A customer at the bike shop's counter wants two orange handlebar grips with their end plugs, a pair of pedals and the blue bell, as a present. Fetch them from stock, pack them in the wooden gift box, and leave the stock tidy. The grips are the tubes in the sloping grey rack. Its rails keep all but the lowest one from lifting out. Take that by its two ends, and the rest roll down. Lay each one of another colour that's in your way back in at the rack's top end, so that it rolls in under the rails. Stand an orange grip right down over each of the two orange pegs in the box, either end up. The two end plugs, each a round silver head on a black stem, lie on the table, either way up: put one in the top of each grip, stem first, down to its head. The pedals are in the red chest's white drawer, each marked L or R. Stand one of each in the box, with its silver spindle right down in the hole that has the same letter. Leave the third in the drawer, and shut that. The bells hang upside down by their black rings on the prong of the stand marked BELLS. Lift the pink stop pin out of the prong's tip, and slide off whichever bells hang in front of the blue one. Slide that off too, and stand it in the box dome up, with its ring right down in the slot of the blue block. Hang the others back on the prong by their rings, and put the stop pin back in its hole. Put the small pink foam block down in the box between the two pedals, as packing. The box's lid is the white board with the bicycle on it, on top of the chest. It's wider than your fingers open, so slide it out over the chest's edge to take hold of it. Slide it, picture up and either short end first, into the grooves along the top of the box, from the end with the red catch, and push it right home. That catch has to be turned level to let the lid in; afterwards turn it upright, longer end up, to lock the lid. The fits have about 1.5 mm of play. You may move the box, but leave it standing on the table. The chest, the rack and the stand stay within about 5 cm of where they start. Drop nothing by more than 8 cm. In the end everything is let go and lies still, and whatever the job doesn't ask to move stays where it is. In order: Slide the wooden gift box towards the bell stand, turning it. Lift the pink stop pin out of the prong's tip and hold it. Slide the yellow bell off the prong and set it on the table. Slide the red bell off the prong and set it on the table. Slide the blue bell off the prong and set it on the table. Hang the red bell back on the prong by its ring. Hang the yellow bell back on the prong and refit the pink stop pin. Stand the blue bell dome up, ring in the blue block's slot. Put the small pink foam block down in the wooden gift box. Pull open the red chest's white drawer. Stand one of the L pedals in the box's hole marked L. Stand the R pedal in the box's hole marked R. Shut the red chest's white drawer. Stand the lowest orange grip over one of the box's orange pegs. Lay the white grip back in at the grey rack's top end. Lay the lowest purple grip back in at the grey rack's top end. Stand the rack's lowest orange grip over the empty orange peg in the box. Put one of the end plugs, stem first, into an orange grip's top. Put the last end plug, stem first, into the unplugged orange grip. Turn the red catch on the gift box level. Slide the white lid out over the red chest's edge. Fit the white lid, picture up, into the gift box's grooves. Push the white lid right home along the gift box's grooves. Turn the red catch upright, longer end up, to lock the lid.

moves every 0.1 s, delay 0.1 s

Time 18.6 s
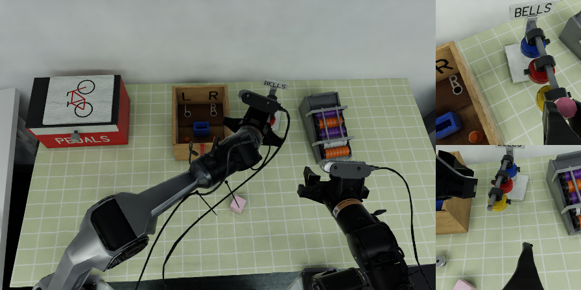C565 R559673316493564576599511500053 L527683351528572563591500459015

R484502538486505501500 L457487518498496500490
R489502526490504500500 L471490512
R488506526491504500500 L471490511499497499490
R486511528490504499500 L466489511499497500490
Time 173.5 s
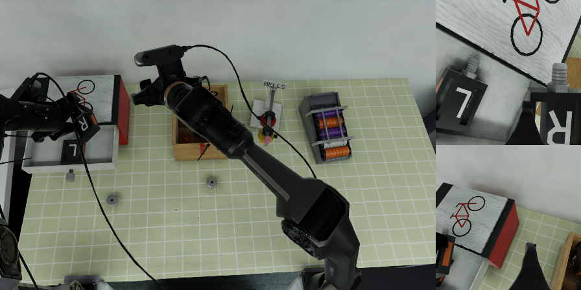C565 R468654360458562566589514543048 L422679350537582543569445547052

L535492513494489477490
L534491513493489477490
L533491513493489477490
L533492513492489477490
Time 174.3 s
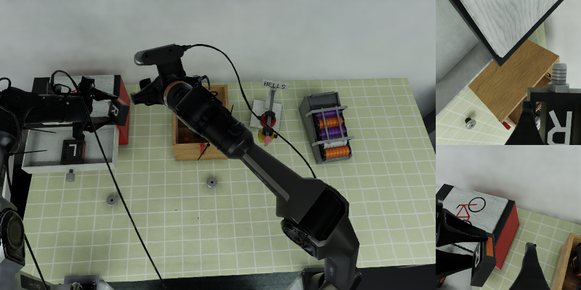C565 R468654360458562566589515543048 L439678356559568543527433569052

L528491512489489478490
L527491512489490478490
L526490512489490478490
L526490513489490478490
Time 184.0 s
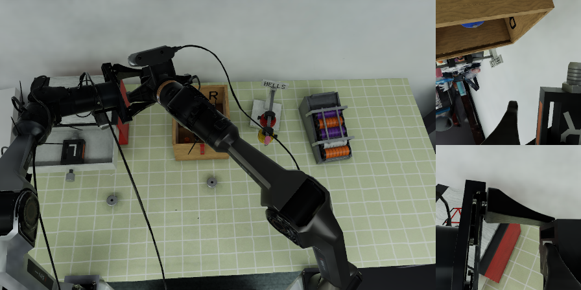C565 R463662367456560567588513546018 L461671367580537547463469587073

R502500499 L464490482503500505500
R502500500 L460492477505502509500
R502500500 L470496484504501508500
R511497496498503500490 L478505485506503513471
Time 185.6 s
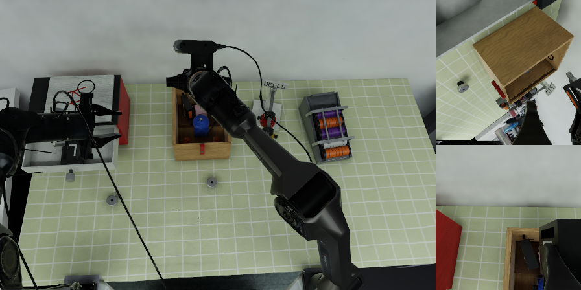C565 R490671375486574566599510509018 L445676343565564540508441581045

R533513506493514497490 L481507495509505516500
R529521506493513496490 L479508493510506517500
R525528505493512496490 L477509491510507519500
R516535504493508496490 L475510489512509522500
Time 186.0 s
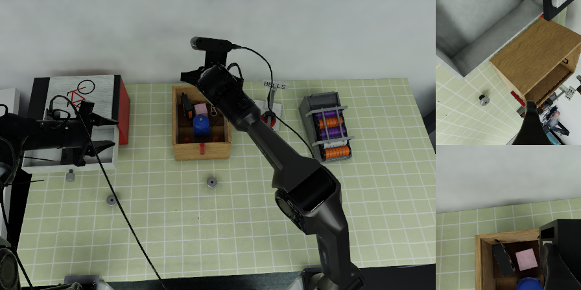C565 R499674378497578563600508496018 L442678340559570540522439576045

R510539503493505496490 L473510489512510523500
R505541502493502495490 L472510489512511524500
R501541502493501496490 L472510489511511524500
R500539502494501497490 L472510489511512523500
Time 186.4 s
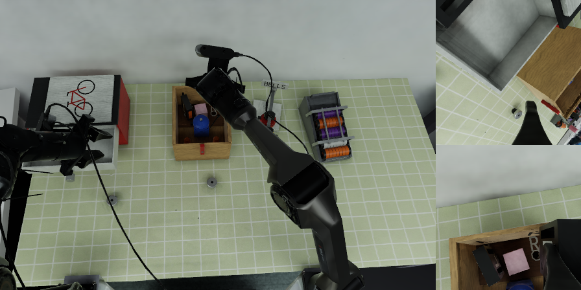C565 R502686380504581558599504489018 L436682333547579539548440564045

R501537501495501497490 L472509490510512523500
R501540501494501497490 L472509490510513523500
R501542500494500496490 L471509491510512524500
R502542499493500496490 L471509491510513524500
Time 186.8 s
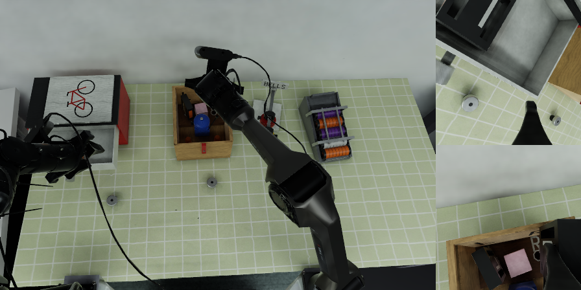C565 R502687381504581559599504488018 L429686327534586539569449551045

R502541497492500496490 L471509492509513523500
R503541496492501496490 L471508493509514523500
R503541496492501496490 L472508493508514523500
R503541496492501496490 L472509494508515523500
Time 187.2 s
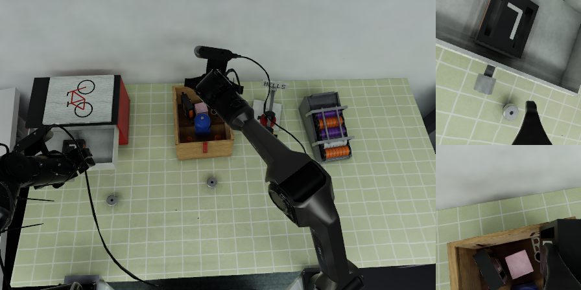C565 R502687381503580560599504489018 L422689321521590539586464536045

R503541496492500496490 L473509495507514522500
R503541496492500496490 L479505498506510517500
R503541496492500496490 L482504500506509514500
R503541495491501496490 L485503501506508513500
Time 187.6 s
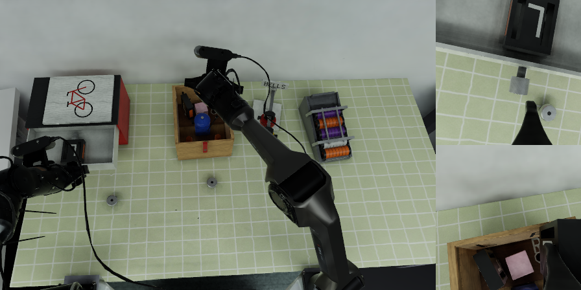C565 R502687381503580560599504489018 L416693317509592539596481522045

R503541495491501496490 L486504502505508512500
R503541495491501496490 L487501503505506510500
R503541495491501496490 L488501504505506509500
R503541495491501496490 L489501504505505508500
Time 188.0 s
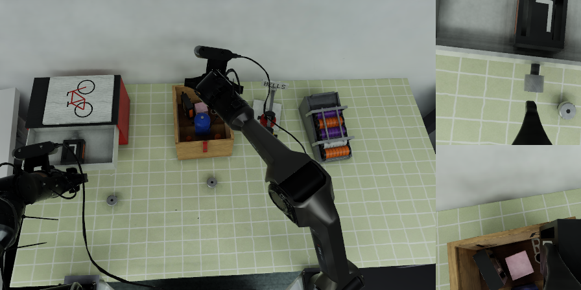C565 R502687382503580560599504489018 L414695316504592540598490514045

R503541495491501496490 L489502503504506509500
R503541495491501496490 L490500504504504507500
R503541495491501496490 L491499505504504506500
R503541495491501496490 L492499505505503506500
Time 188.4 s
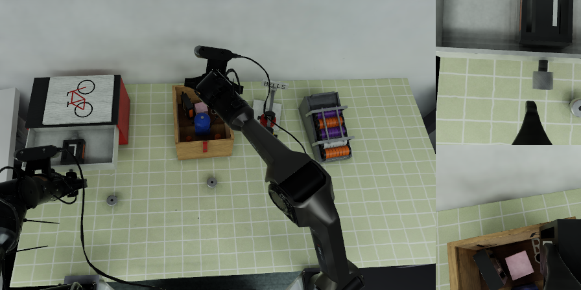C565 R502687382503580560599504489018 L412697315501592539599495509045

R503541495491501496490 L493498506505502505500
R503541495491501496490 L493497506504501504500
R503541495491501496490 L494496507504501503500
R503541495491501496490 L495495507504501503500
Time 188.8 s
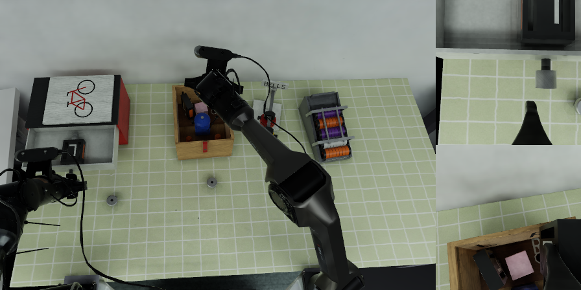C565 R502687382503580560599504489018 L412698314499592540600498507045

R503541495491501496490 L495495507504501502500
R503541495491501496490 L495495507504500502500
R503541495491501496490 L495495507504500502500
R503541495491501496490 L495495507504500502500
R503541495491501496490 L494495507504500502500
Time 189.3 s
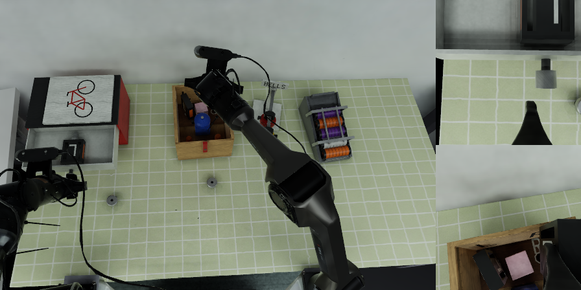C565 R502687382503580560599504489018 L412698314499592540600498506045

R503541495491501496490 L494496507504500502500
R503541495491501496490 L495496507504500502500
R503541495491501496490 L495495507504500502500
R503541495491501496490 L495495507504500502500
R503541495491501496490 L495495507504500502500
R503541495491501496490 L495496507504500502500
R503541495491501496490 L495496507504500502500
R503541495491501496490 L496496506503500502500
R503541495491501496490 L496496505503500502500
R503541495491501496490 L496497505503500502500
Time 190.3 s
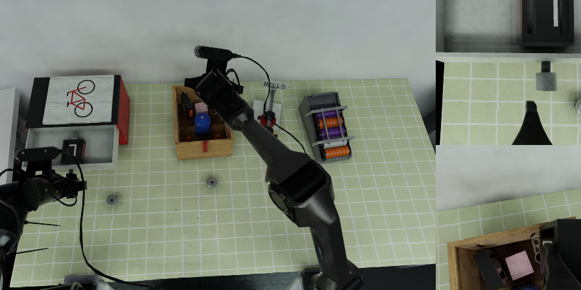C565 R502687382503580560599504489018 L412697315499591541600498506045

R503541495491501496490 L496497505503500501500
R503541495491501496490 L496497505503500501500
R503541495491501496490 L496497505
R503541495491501496490 L496497505
R503541495491501496490 L496497505
R503541495491501496490 L496497505
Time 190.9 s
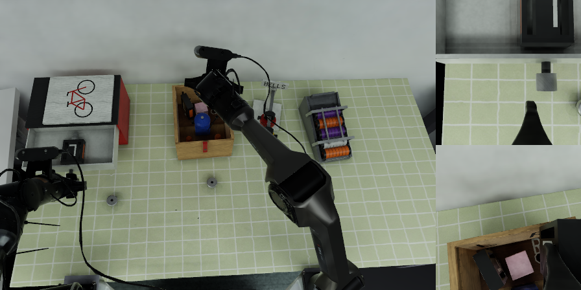C565 R502687382503580560599504489018 L411697315499591541600499505045

R503544496490500496490 L496497505
R503547498489499496490 L497497505
R503547498489499496490 L498497504
R504549498489498496490 L499498502
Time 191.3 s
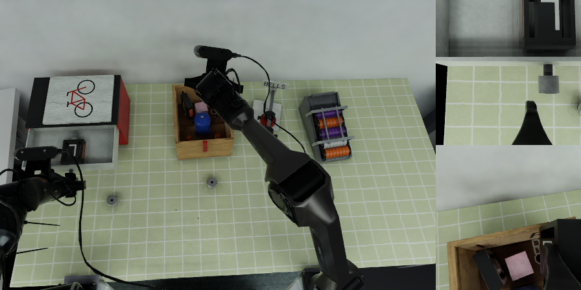C565 R502687382503580560599504490018 L411697315498591542600500505045

R504552497488498496490 L499499502
R503552496488498496490 L499499502
R503554495488499496490 L499498502
R503557494487500496490 L499499501
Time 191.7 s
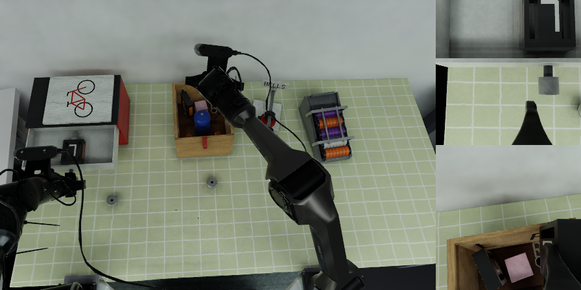C565 R502687384501580561600504492018 L411697316498590543600500505045

R503556492487500495490 L499499501
R503556491487501495490 L499499501
R503556489487501495490 L499499501
R503555489487501495490
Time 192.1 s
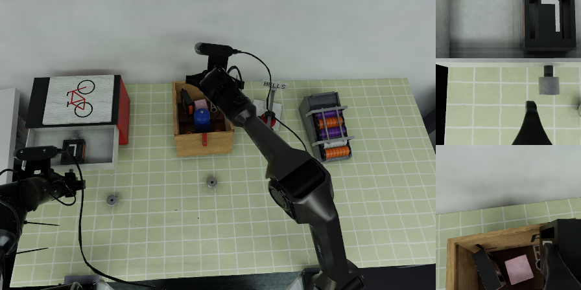C565 R502687385500579561600505493018 L411697316498590543600500505045

R503555489486501495490
R503556489486501495490
R503556488486501495490
R503555488486501495490
R503555487486501495490
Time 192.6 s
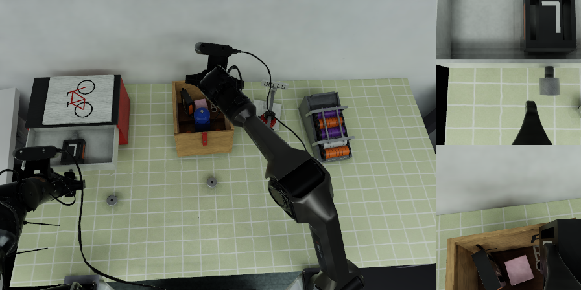C565 R502687385500579561600505493018 L410697316498590543600500506045

R503555487486501495490
R503556488487501495490
R503556488487500495490
R503556488487500495490
R503556487487501495490
R503557486486501495490
R503558485486501495490
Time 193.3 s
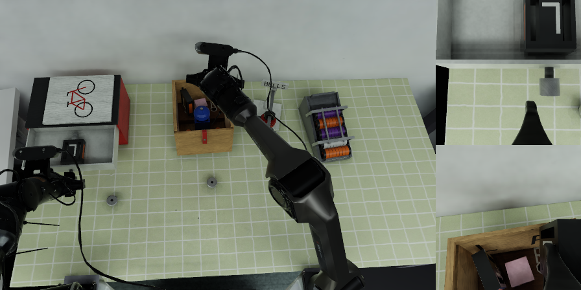C565 R502688386499578562600506494018 L410697316498590543600500506045

R503559485486501495490
R503560485486501495490
R503562484485501494490
R503563483485501494490
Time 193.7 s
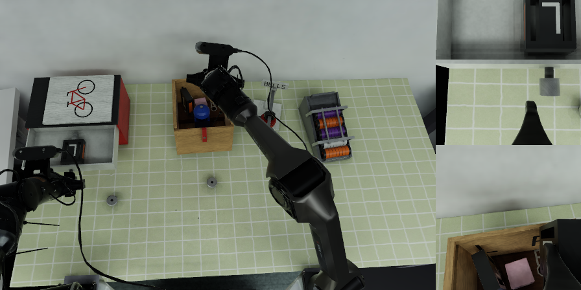C565 R502688387499577563600506495018 L410697316498590543600500506045

R503566483485501494490
R503569482484502494490
R503568482484502494490
R504569481483502494490
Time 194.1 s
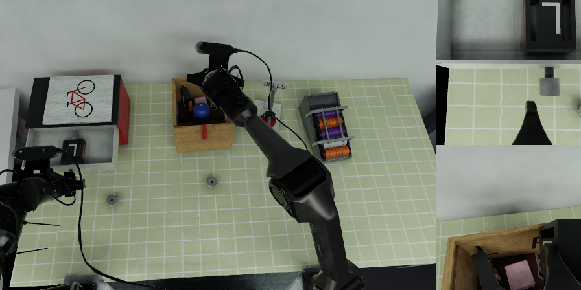C565 R502688388498576564600507495018 L410697316498590543600500506045

R504569480483502494490
R504569480483502493490
R504569479483502493490
R504568478482502493490
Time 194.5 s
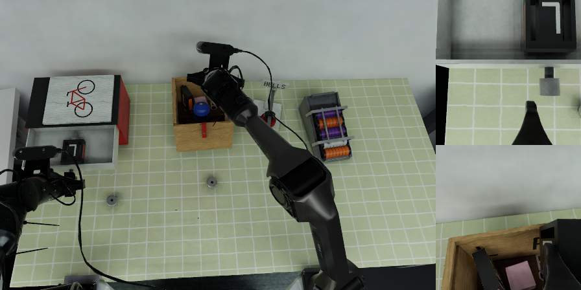C565 R502689389498576565600507495018 L410697316498590543600500506045

R504568478482502493490
R504570478482502493490
R503570478482502493490
R503569478482501493490
R504570478482502493490
R503569478482502493490
R503569477482502494490
R504569477482502493490
R504569477482502493490
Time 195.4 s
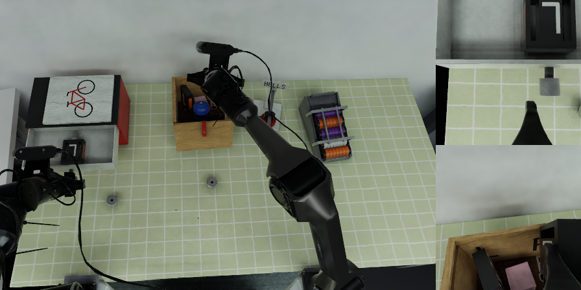C565 R502689389497575566600508495018 L410697316498590543600500506045

R503569477482502493490
R503569476482502493490
R503569476482502493490
R503569476482502493490
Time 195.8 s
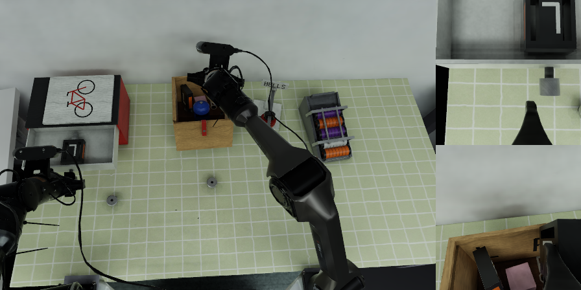C565 R502689389497575566600508495018 L410697316498590543600500506045

R503569476481502493490
R503568476481502493490
R503568476481502493490
R504570475481502493490
R504570475481502493490
R504569475481502493490
R503568476481502493490
R504569476481502493490
R504568476481502493490
R504569475481502493490
R500500500500500500490
hold
R501511497497500499490
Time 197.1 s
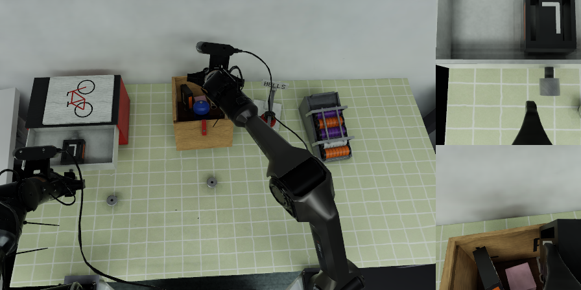C565 R502689389497575566600508496018 L410697316498590543600500506045

R500513496496500499490
R500514497496500499490
R501515497496501499490
R501516497496501498490
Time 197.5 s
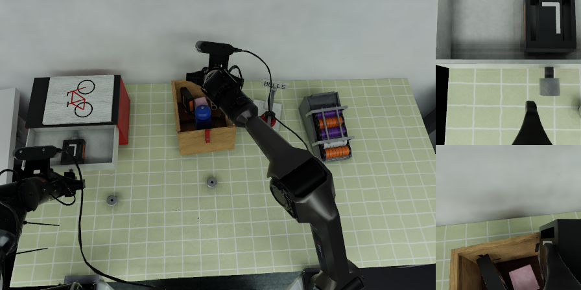C565 R501688389496574567600509496018 L410697316498590543600500506045

R502518498496501498490
R503518499496501498490
R503518499496500498490
R503518499496500498490
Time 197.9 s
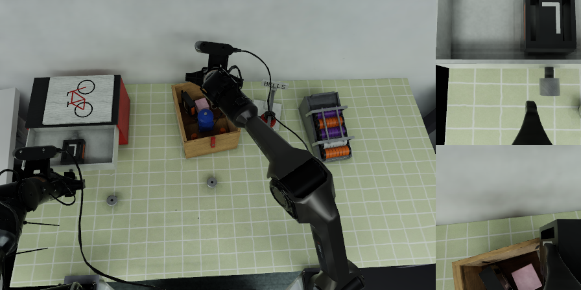C565 R501687388496575567600509496018 L410697316498590543600500506045

R503518499496501498490
R503518498496501498490
R503518498496501498490
R503519498496501498490
R503516496496501498490
R504514493496500498490
R504512490496500498490
R505510488496501498490
R505509486495502498490
R504508486495502498490
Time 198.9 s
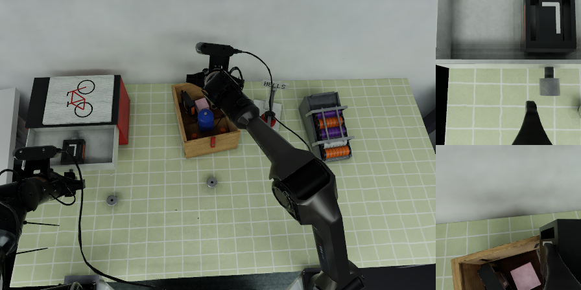C565 R501687388495574567600509497018 L410697316498590543600500506045

R503507489496501498490
R503507491496501497490
R503507492496501498490
R502507493496501498490
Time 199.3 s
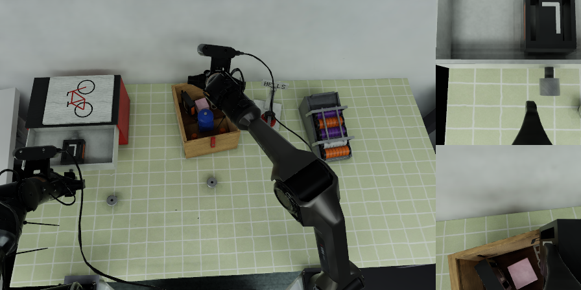C565 R502688386496575566600509496018 L410697316498590543600500506045

R502507493496501498490
R502507493496501498490
R502507493496501498490
R502507493497501498490
R502507493497501498490
R502507493496501498490
R502507494496501498490
R502507494497501498490
R502506493497501498490
R501507493496501498490
R502507494496501498490
R502507494497501498490
R502506494497501498490
R501507494496501498490
R502507494496501498490
R502506494497501498490
R501506494497501498490
R501507494496501498490
R502506494496501498490
R502506494497501498490
R501507494497501498490
R501507494496501499490
R502506494496501498490
R502507490494499497490
R502508486492498496490
